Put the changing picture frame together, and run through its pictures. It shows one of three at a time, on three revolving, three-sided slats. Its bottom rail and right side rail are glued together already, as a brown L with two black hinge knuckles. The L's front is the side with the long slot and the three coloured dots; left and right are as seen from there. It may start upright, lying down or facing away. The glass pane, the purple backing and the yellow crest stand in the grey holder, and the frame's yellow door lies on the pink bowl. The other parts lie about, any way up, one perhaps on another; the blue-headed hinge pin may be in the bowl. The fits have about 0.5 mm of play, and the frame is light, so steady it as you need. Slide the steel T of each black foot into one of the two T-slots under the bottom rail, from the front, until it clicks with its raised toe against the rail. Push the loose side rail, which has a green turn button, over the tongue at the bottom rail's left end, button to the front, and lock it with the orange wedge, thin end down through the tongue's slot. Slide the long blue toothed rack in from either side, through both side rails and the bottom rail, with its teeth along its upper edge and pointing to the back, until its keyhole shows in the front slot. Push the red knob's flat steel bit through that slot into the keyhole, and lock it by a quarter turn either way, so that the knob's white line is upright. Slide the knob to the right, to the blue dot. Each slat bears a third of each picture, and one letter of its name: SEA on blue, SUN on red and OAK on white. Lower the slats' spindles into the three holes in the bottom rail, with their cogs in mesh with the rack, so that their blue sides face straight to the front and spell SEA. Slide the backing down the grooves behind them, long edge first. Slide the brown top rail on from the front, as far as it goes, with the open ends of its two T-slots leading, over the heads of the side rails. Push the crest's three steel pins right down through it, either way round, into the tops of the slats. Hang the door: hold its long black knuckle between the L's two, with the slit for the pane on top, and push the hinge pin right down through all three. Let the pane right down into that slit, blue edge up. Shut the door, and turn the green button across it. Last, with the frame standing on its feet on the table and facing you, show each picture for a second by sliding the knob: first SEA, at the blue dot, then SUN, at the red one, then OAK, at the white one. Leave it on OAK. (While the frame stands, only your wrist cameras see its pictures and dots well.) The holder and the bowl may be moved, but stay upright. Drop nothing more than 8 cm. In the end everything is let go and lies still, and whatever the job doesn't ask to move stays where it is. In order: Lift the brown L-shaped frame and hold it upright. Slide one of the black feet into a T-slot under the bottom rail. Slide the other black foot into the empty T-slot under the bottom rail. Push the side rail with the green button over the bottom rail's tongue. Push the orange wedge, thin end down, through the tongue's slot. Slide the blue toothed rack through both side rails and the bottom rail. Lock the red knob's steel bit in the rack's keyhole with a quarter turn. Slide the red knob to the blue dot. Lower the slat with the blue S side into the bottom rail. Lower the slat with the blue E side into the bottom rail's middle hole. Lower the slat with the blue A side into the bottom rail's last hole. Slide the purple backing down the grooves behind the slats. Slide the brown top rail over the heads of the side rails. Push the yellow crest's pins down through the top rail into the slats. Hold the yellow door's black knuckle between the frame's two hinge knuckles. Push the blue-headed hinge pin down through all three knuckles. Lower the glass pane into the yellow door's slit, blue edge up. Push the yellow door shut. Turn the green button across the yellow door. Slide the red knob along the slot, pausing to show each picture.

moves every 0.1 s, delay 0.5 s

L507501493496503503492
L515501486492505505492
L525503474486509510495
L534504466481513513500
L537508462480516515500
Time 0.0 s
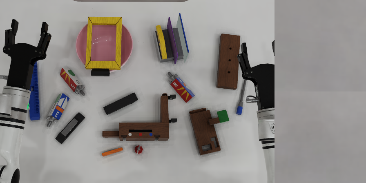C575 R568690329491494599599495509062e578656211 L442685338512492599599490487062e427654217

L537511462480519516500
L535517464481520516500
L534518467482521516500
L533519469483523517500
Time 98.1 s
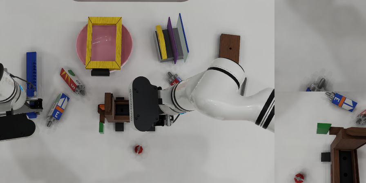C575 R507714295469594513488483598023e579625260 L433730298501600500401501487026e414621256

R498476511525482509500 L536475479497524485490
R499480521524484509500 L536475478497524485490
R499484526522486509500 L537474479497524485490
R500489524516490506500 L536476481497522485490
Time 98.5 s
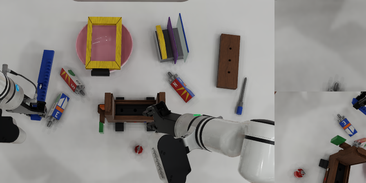C575 R507701288452582532465449578023e598624250 L443716293514599497402514512026e407614254

R501494516511494504500 L533478482498521486490
R499496508506497502500 L524484486498515490490
R500500503 L517488491498510494490
L508494496499504497490
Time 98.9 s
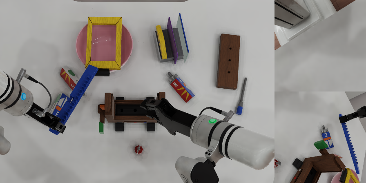C575 R505691294433561542457421545023e608622241 L458706283532593483419536546026e406613254

L503498500
hold
hold
hold
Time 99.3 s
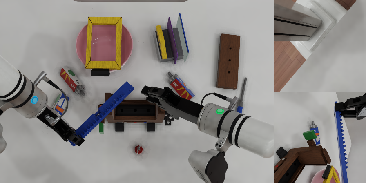C575 R505688299427551545459414531023e609620241 L469699276541586471441550563026e409614256

hold
hold
hold
hold
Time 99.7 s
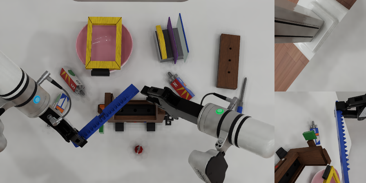C575 R505688299427551545459414531023e608621241 L471698276542586469443551565026e410614257

R493505503
R487509506500501500500
R490507505
R492505506
R493505507500502500500
R492505505
R494504504
R496504504
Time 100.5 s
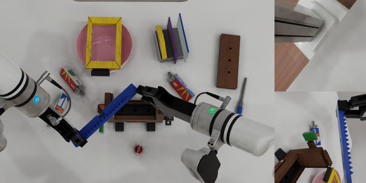C575 R502691300427551545459414531023e606624242 L471698276542586469443551564026e410614257

R495503505
R495503504
R495503504
R497502503
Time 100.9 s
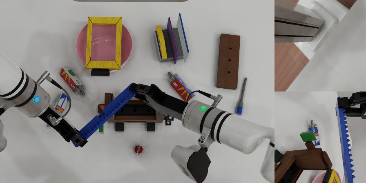C575 R499693302427551546459414532023e603627242 L471698276542586469443551564026e410614257

R499501501
hold
R500500500500500500478
R500500500500500500478
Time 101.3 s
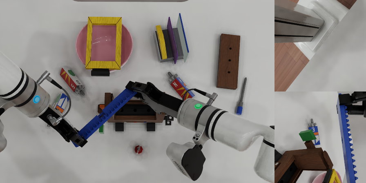C575 R497694304428551546459414532023e601629243 L471698276542586469443551564026e410614257

R500501500500500500489
R500500500500500500494
R500500500500500500494
R500500500500500500494
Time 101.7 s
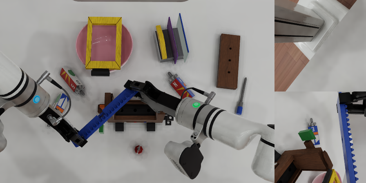C575 R496695304428551546459414531017e600629244 L471698276542586469443551564026e410614257

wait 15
R508503494496502497494
R516505488493504494494
R531510478486507489494
R543515469481510485494 L496502504
R554519467479512482493e513479501 L495502504501500502510
R561521469478513482492e510478503 L493503502501500502509
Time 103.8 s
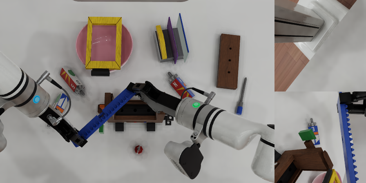C575 R497695304428552546459415532008e600629244 L471698276542585469443551564026e410614257

R571526480477516484491 L491503500500500502506
R563520487479517490494 L500499498
R568524499481519493494
R568527505482519496494e510492490
